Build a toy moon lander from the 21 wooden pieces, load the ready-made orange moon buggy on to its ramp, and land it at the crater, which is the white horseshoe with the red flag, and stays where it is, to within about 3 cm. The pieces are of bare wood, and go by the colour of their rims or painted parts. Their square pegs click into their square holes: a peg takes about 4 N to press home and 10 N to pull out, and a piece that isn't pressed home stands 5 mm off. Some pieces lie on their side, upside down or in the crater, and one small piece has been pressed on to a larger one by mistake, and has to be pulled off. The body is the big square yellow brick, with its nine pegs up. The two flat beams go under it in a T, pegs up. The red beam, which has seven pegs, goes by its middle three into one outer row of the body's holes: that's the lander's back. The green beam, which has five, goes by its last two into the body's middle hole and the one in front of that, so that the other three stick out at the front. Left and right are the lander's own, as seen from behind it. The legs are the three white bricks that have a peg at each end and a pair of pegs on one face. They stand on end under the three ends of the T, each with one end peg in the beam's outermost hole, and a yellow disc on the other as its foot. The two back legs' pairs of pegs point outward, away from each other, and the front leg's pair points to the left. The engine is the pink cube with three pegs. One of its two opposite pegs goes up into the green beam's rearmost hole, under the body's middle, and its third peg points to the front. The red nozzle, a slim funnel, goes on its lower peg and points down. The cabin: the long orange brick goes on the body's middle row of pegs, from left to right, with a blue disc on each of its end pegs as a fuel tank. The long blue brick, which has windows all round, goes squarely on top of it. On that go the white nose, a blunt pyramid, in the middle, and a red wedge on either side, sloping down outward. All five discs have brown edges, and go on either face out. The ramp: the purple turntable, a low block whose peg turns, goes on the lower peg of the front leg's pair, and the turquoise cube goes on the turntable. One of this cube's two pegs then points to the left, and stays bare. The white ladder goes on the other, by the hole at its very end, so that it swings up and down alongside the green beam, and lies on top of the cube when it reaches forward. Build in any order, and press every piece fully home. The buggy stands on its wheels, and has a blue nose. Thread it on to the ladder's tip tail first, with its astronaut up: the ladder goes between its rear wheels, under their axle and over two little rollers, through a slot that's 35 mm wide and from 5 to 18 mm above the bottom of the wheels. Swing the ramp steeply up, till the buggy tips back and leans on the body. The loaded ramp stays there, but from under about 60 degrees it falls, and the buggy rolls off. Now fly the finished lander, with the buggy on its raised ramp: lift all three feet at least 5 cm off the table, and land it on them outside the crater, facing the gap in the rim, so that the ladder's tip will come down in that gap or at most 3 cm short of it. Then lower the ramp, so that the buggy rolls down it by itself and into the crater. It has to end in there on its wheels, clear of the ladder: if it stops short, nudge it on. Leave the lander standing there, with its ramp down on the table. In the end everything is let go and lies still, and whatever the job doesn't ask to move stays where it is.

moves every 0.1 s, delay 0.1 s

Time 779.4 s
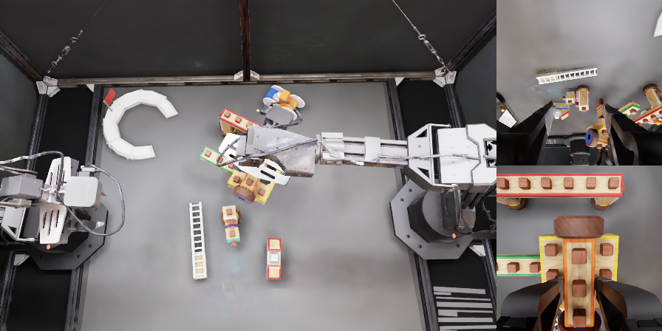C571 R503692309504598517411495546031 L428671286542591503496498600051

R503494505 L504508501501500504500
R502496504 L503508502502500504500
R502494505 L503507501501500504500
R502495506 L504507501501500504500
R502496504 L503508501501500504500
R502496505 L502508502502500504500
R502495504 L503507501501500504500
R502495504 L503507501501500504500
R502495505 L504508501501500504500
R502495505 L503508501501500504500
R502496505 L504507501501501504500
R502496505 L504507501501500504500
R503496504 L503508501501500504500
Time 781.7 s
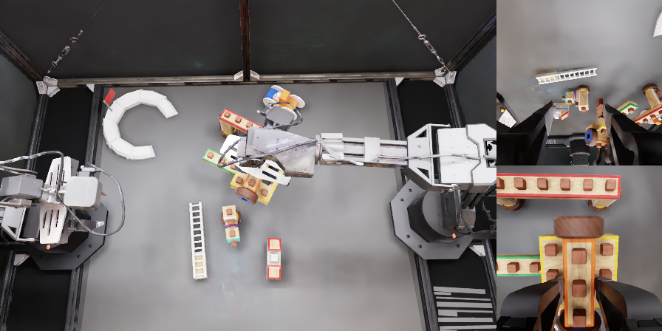C571 R505694309505598517410497545031 L428671286542591504496498600051

R505501504 L503508501501500504500
R504501505 L503507501501500504500
R504500504 L503507501501500504500
R504500504 L503508501501500504500
R504500504 L503507500501500504500
R504500504 L503508501501500504500
R504500504 L503507501501500504500
R504500505 L503507501501500504500
R504499505 L503508501501500504500
R504500504 L504507500501501504500
R504500504 L503508500501501504500
R504499504 L503507501501501504500
R504500505 L504508501501500504500
R504499504 L504507502502500504500
R504500504 L503508501501500504500
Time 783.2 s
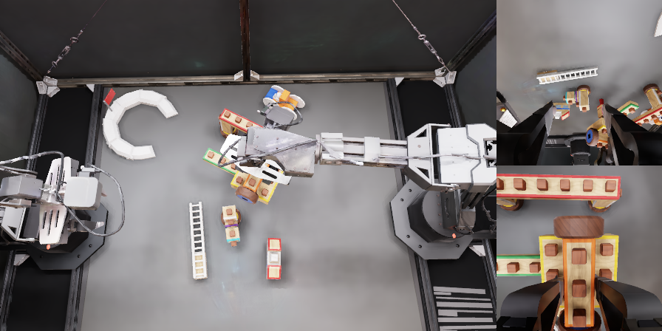C571 R505694309506598517410498544031 L428671285542591503496498600051

R505500504 L504507501501500504500
R506499504500501500490 L503508502502500504500
R505501504 L503508501501500504500
R504503504 L503508501501500504500
R504504504500502500490 L503508500501500504500
R505503504 L503507501501501504500
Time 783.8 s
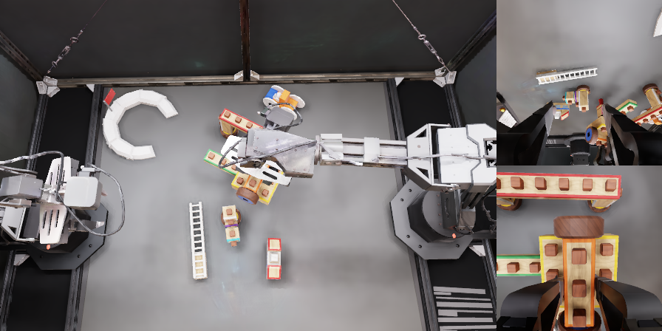C571 R505695309506598517410498544031 L428671286542591504496498600051

R504504502 L503507501501500504500
R504505503500501500490 L503507501501500504500
R504504503 L503507502502500504500
R504502503 L503507501501500504500
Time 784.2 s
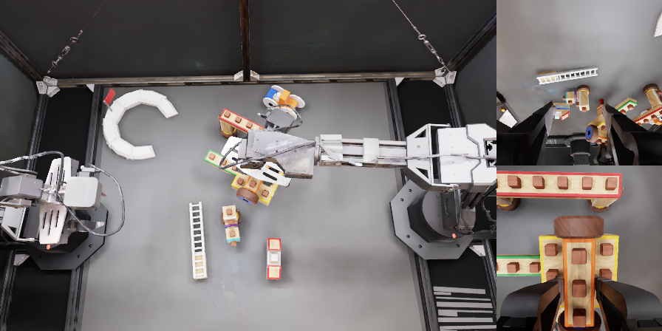C571 R505697309506598517411498545031 L428671286542591503496498600051

R504501503 L503507501501500504500
R505500503 L503507502501500504500
R504500502 L503508501501500504500
R505500503 L503508501501500504500
R505500503 L503507501501500504500
R504501503 L503508502502500504500
R504500503 L503508502501500504500
R505500502 L503508501501500504500
R505500503 L504507501501500504500
R505500503 L503507502502500504500
R505502503 L503508501501500504500
R505500503 L503508501501500504500
R505500503 L503508501501500504500
R503500502 L503508501501500504500
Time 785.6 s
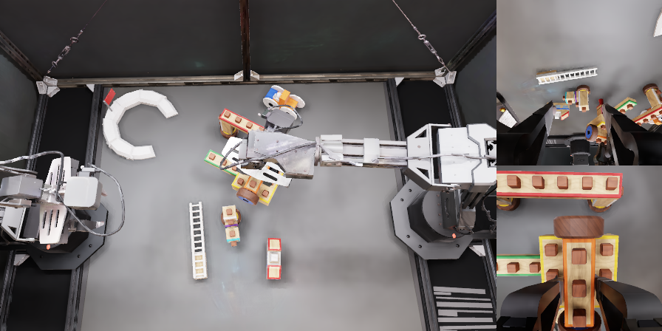C571 R505697309506598517411497545031 L428671286542591503496498600051

R503500502 L503508501501500504500
R503500503 L503507502502500504500
R504503503 L503507501501500504500
R504505502 L503508501501500504500
R504506502499501499490 L503508501501500504500
R504508502 L503508501501500504500
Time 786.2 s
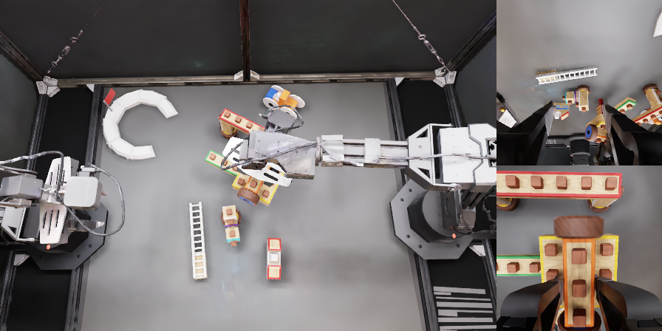C571 R505698309505598517411497545031 L428671286542591504496498600051

R503508501499501498490 L504507501501500504500
R503510498498500497490 L503508501501500504500
R504510498498501497490 L503508500501500504500
R504512498498501497490 L503508500501500504500
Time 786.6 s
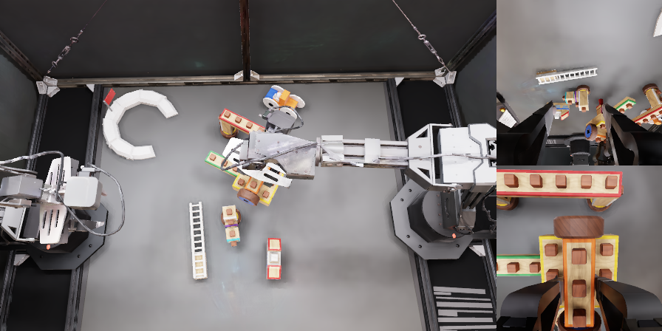C571 R505698309505598517411497545031 L428671286542591504496498600051

R505514497497501496490 L503507501501500504500
R505514497497501496490 L503508501501500504500
R505513500498501496490 L504507501501501504500
R505513499498500496490 L503507501501501504500
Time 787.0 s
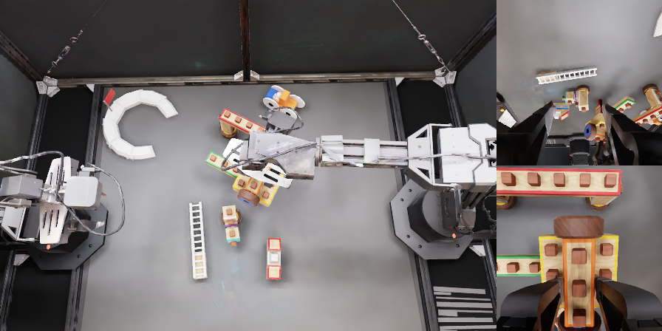C571 R506698309506599516411498545031 L428671286542591504496498600051

R505513499498500496490 L503507501501500504500
R505512500498500497490 L503508502502500504500
R504511498498501497490 L503507502502500504500
R505513498498501496490 L503508501501500504500
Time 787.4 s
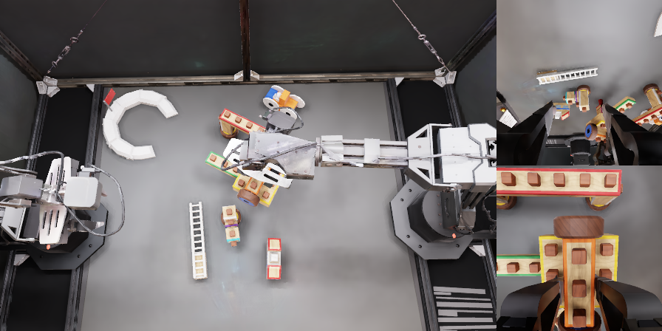C571 R506698309506599516411498545031 L428671286542591503496498600051

R504513499498501496490 L503507501501500504500
R505512499498501496490 L503507501501500504500
R504513498498500496490 L503507501501500504500
R504513499498500496490 L503508501501500504500
R505513500498501496490 L503508501501500504500
R505512499498500497490 L503507501501500504500
R503496498498499499490 L503507501501500504500
R501479496499498502490 L503507502501500504500
R506478492499493501490 L503508501502500504500
R509479491501488501490 L503508501501500504500
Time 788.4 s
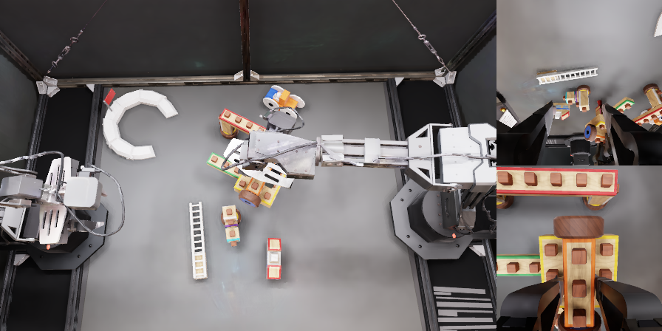C571 R507697308507599515410499544031 L428671286542591503496498600051

R511483486500484501490 L503508501501500504500
R514486483500482500490 L503507502501500504500
R514486482500481501490 L503507501501500504500
R515488482500481501490 L503507502502500504500
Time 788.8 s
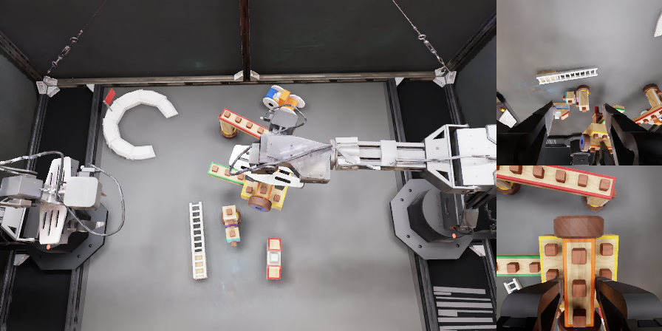C571 R510692305504599516405499530031 L428671285542591503496498600051

R516488483500481501490 L503508501501500504500
R517490484500481500490 L503508502501500504500
R516492484500481500490 L503507501501500504500
R514493486500483500490 L504507502502500504500
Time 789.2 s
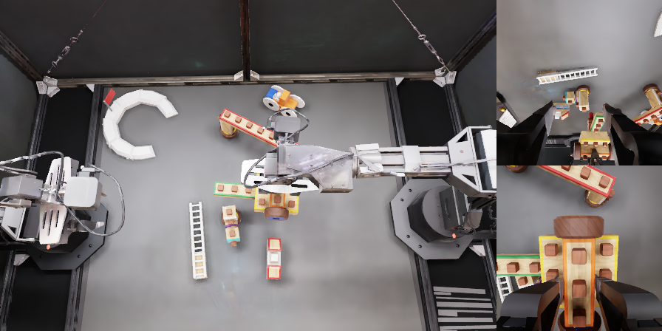C571 R515688300500599516400499508031 L428671285542591503496498600051

R511496490500487500490 L504507501501500504500
R507502494500492500490 L503507502501500504500
R505506496500495500490 L503507501501500504500
R503508497500496501490 L503507502501500504500
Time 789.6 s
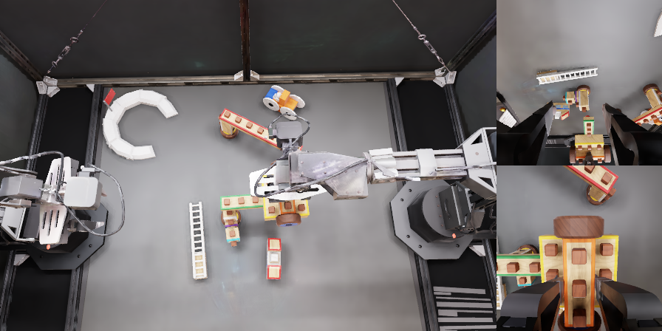C571 R519687297498599516400499492031 L428671285542591503496498600051

R503508497500496501490 L503508501501500504500
R503508497500496500490 L503507502502500504500
R502508496500496500490 L503507502502500504500
R501506497 L503507502502500504500
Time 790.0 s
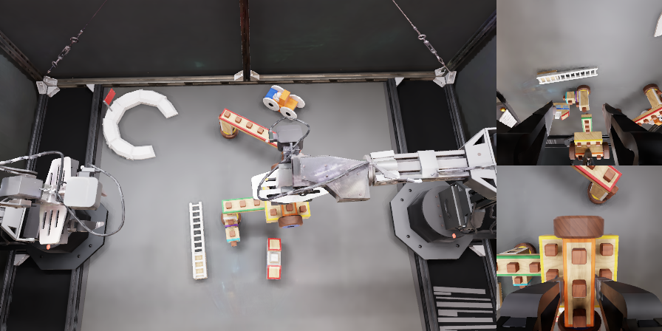C571 R520690296497599516401498489031 L428671286542591503496498600051

R502503498 L503507502501500504500
R501500498 L503508501501500504500
L503507501501500504500
L503507501501500504500
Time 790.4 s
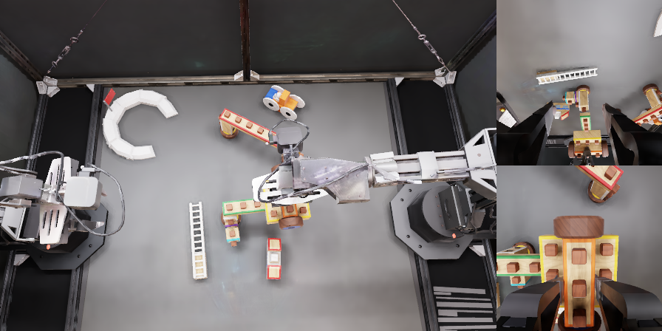C571 R520691296496599516401498488031 L428671286542591503496498600051

L503507501501500504500
R501500498 L504508501501501504500
L504507501501500504500
L503507501501500504500
L503507501501500504500
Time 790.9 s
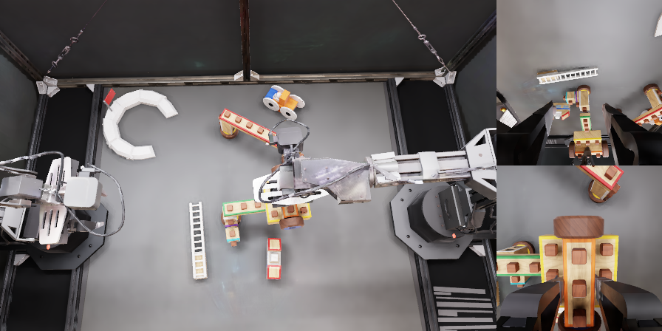C571 R521691296496599516401498487031 L428671285542591503496498600051

L503507501501500504500
L503507502502500504500
L503507502502500504500
L503507501501500504500
L503508501501500504500
L504507501501500504500
L503508501501501504500
L504506501501500503500
L503507502501500504500
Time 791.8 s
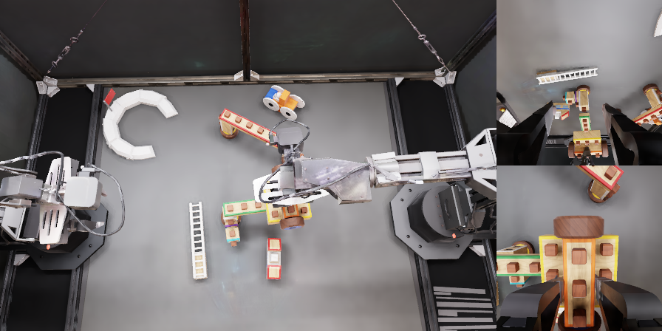C571 R521691296496599516401498487031 L428671286542591503496498600051

L503507502502500504500
L503507502502500504500
L503508501501500504500
L503507501501500504500
L503507501501500504500
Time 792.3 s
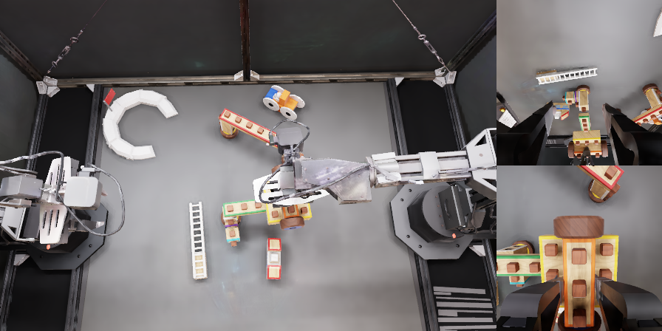C571 R521691295496599516401498486031 L428671286542591504496498600051

R499503500 L503508501501500504500
R498506501500500499490 L503507501501500504500
R498509501 L503508501501500504500
R498509500 L503507501501500504500
R497509500 L503507501501500504500
R497510501501499498490 L503507501501500504500
R497509501 L503507501501500504500
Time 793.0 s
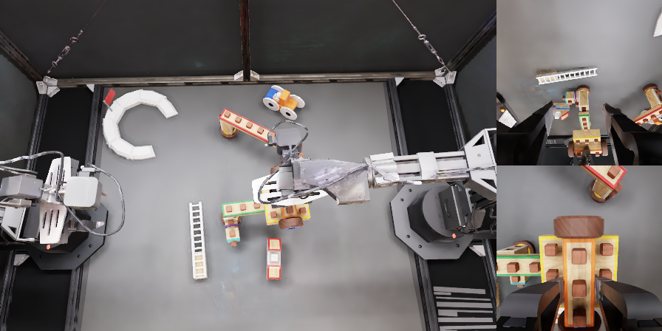C571 R520692295496599516401498486031 L428671286542591503496498600051

R498507501 L503507501501501504500
R499506501 L503507501501500504500
R499505500 L503507502501500504500
R499505501 L504507502502500504500
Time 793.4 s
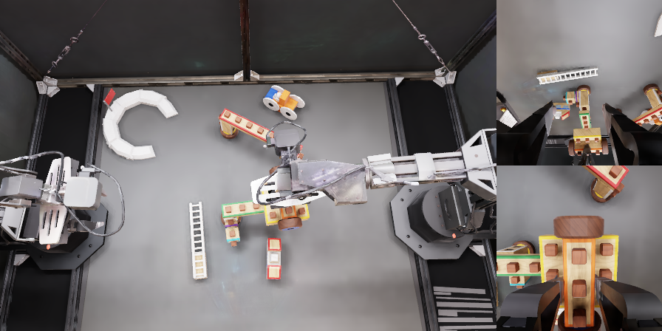C571 R520693295496599516401498486031 L428671285542591503496498600051

R500506501 L503507502502500504500
R499505501 L503508501501500504500
R499505501 L503507501501500504500
R499505501 L503507501501500504500
R499505501 L503508501501500504500
R499506501 L504507501501500504500
R500505501 L503507501501500504500
R499504501 L503508501501500504500
R500505501 L503507501501500504500
R499505501 L503508501501500504500
R500504501 L503508501501500504500
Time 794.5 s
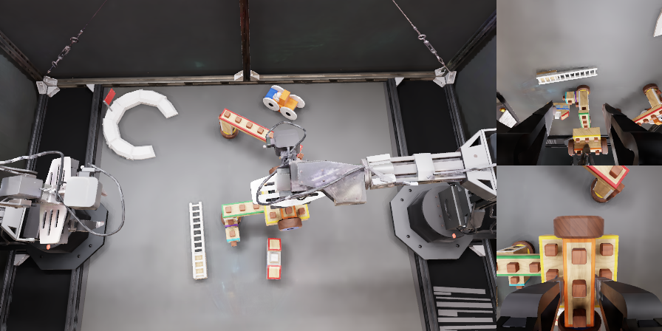C571 R520693295496599516401499486031 L428671286542591503496498600051

R500502501 L503507501501500504500
R499502500 L503508501501500504500
R500503500 L504506501501500504500
R500503500 L503507501501500504500
L503507501501500504500
L503508501501500504500
R500502500 L503507502502500504500
R500502499 L504507501501500504500
L503508501501500504500
L503508501501500504500
L503507501501500504500
R501500500500501501490 L503507501501500504500
R502497500500501503490 L504507501501500504500
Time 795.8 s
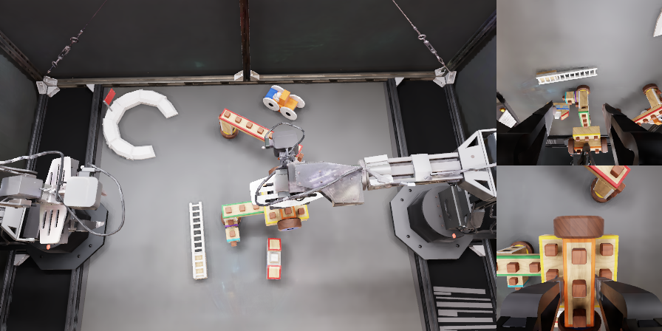C571 R519694295497599517401500485031 L428671286542591504496498600051

R502499500 L503507501501500504500
R501500500500501502490 L503508501501500504500
R501501500 L503507501501500504500
R501501501 L503508501501500504500
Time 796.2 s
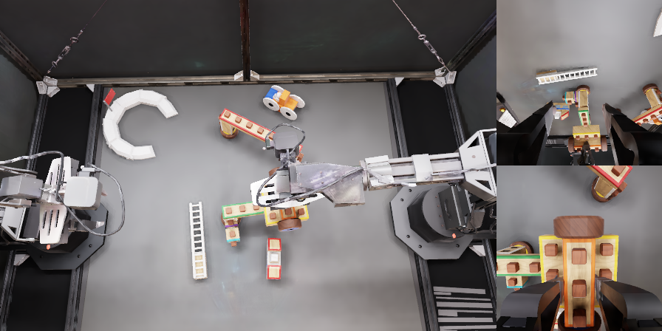C571 R520695295496599516401499485031 L428671286542591504496498600051

R501502501 L503507501501500504500
R502501501 L503508501501500504500
R502500501 L503507501501500504500
R502500501 L503507501501500504500
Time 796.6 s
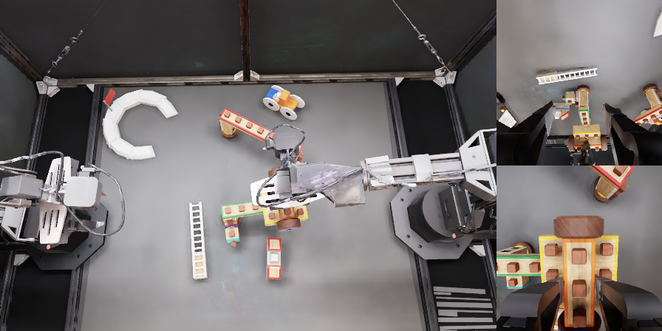C571 R519696296495598517401498485031 L428671286542591503496498600051

R502499501 L503508500501500504500
L503507501501500504500
R502499501 L504507501501500504500
R502500501 L503507501501500504500
R503500501 L503507501501501504500
R503499501 L503507500501500504500
R502499501 L503507501501500504500
R502499501 L503507501501500504500
R501500501 L503507502501500504500
R503499500 L503507501501501504500
R502500500 L504507501501500504500
R502500501 L503508502502500504500
R502500501 L503507501501500503500
R502499501 L503508501501500504500
R502500501 L503507502501500504500
R503500501 L503507501501500504500
R502499501 L503508501501500504500
R502499501 L503507502501500504500
R502499501 L503507501501500504500
R502499501 L503508501501500504500
R501499501 L503508502502500504500
R502499501 L503507501501500504500
R502499501 L508506503504505504470
R502500501 L512503504506510504470
R502499501 L516503504508514505482
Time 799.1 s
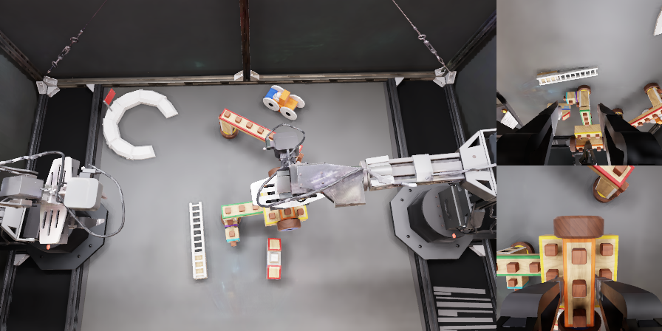C571 R519696296495598517401498485031 L428671286542591503498497600040

R501499501 L517502505509515505500
R502499501 L518504505510517505500
R503500501 L519504504510518505500
R502500501 L519504504509518505500
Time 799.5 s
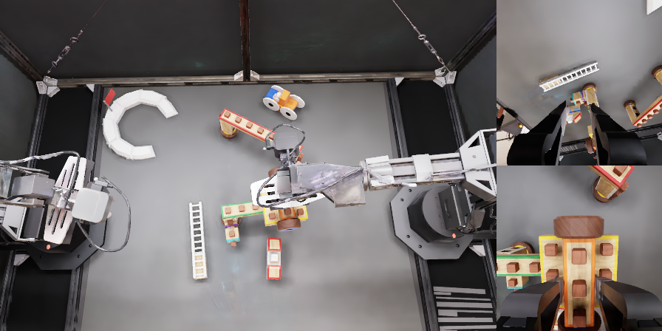C571 R519696296495598517401498485031 L432671286540592504520487597022

R501499501 L519504504509518505500
R503500501 L520505504509518505500
R502500501 L520506504509518505500
R502500501 L521505504509519504500
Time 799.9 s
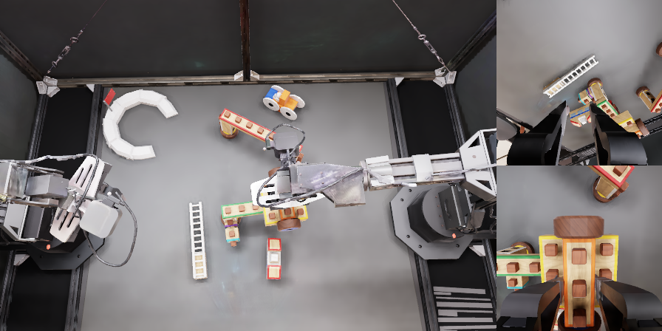C571 R519696296495598517401498485031 L437671287538592505543478588022

R502499501 L521505504509519504500
R502500501 L520506505509518505500
R502499501 L520506505509518505500
R502500501 L521507505508518505500
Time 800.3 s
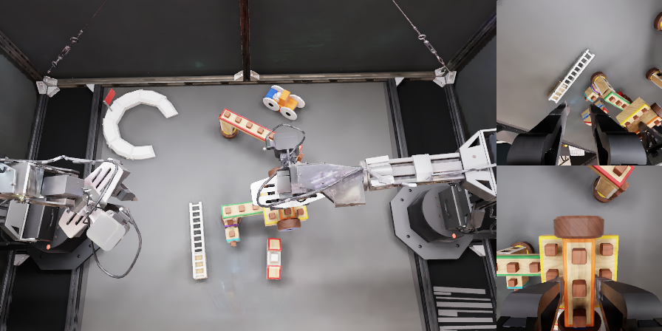C571 R519696296495598517401498485031 L442671287537593505563471572022

R502499501 L521507504508518505500
R503499501 L520507504508519504500
R502499501 L520507504508519504500
R503500501 L520508503508519504500
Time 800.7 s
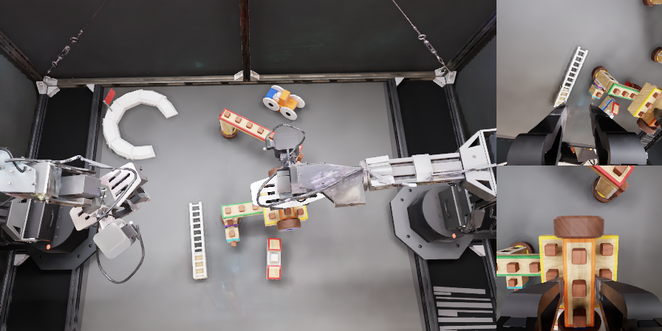C571 R519696296495598517401498485031 L448672288535594505579468552022

R502499501 L520510504507518505500
L520509504507519504500
R502499501 L521509504507519504500
R502499501 L521509503507519504500
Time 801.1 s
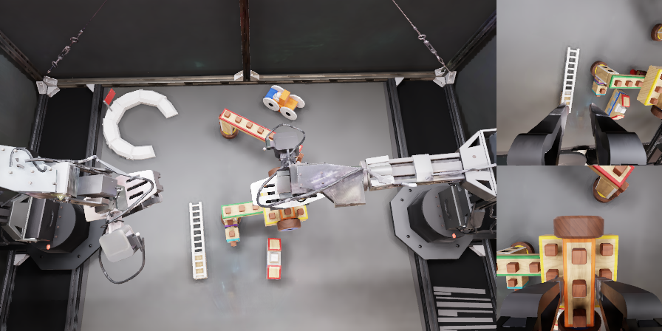C571 R519696296495598517401498485031 L452674288533594505589467531022

R502498502 L520511502507519504500
R502499501 L520511502507519505500
R502499501 L520511503507519504500
R502499501 L520512503507519504500
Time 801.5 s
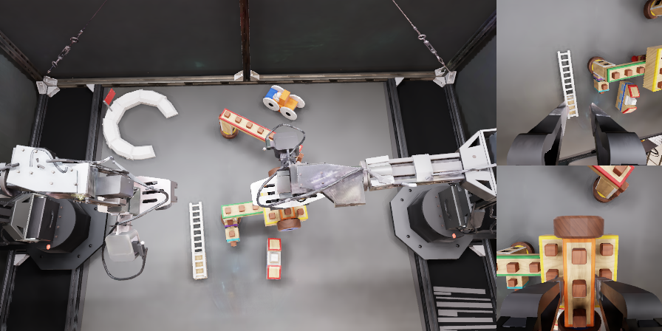C571 R519696296495598517401498485031 L458676288531595505595469502022

R502500501 L519511504507519504500
L519512503506519504500
R501499502 L519513504506519504500
R501499501 L519514503506519505500
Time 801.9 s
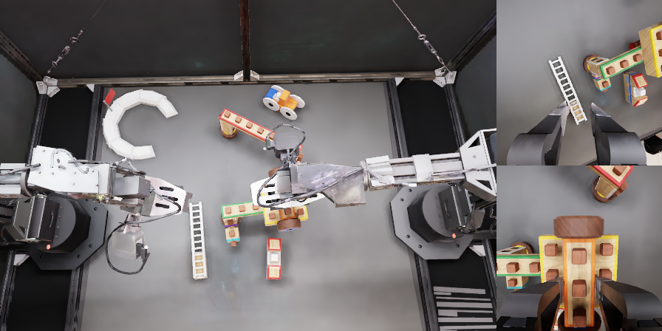C571 R519696296495598517401498485031 L463678289530595504593472476022

R502500501 L518515502506519505500
R502499501 L518514501506519504500
L518515502506519504500
R501499502 L518515502506520504500
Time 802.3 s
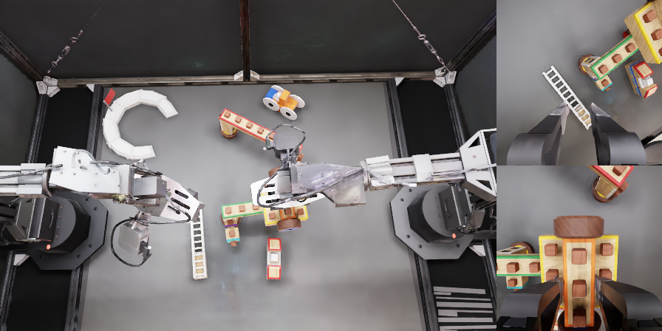C571 R519696296495598517401498485031 L469681289527596504585478452022

R501499501 L518515503506520504500
L517516503505519504500
L517516502505519504500
L516516502505519504500
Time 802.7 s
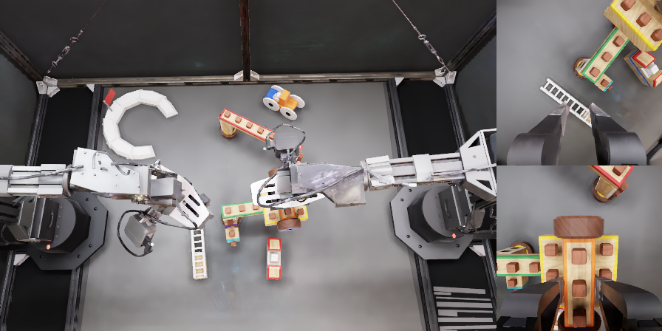C571 R519696296495598517401498485031 L473685290525597503570484431022

R501499501 L516517503505519505500
R502499501 L517517502505520504500
L515518503505520504500
L514519502505520504500
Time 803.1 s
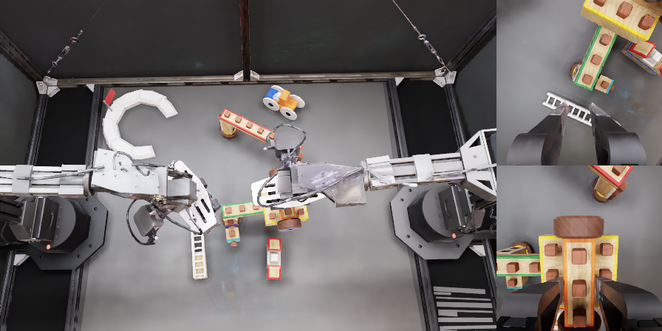C571 R520696296495598517401498485031 L478689290523597503551490415022

L514519503505519505500
L514520502504519505500
L513520503504519504500
L509515504503512503500
